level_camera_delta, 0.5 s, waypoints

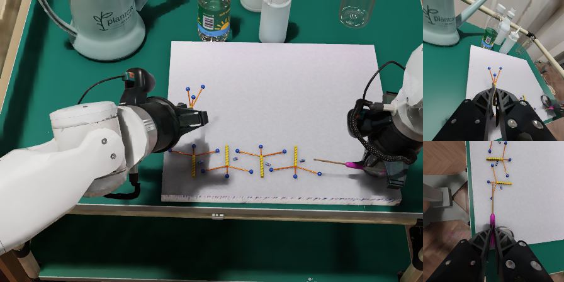R 247 808 507, -17 97 15, 8 -14 99, 8. L -32 756 558, 43 63 65, 89 -43 -17, 4. Camera 870, 1 83 56, 100 -1 0

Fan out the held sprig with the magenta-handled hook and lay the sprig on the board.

R401480585538511553492 L580470480491486465496
